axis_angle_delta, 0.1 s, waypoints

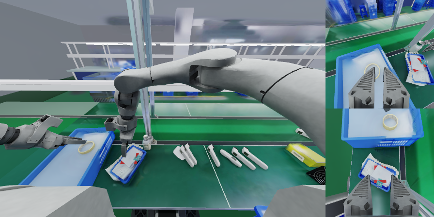R 207 232 161, 0 21 -98, 100 2 0, 78. L 233 500 194, 54 -20 -82, -35 -94 -1, 32. Base. Camera -115 26 642, 84 0 -54, 0 -100 0

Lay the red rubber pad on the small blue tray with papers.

done
